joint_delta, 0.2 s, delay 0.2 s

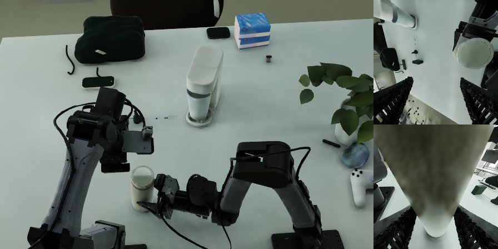R joints 73 118 37 76 4 -8, 152 179 91, 35 93 -9, 93 -33 17, 64. L joints -19 56 80 -86 0 74, 176 224 274, 46 -14 -88, -89 2 -46, 94. Camera -509 113 1123, 66 -6 -75, -8 -100 0

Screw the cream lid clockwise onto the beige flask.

R452420472391556569459 L598494536504560591500
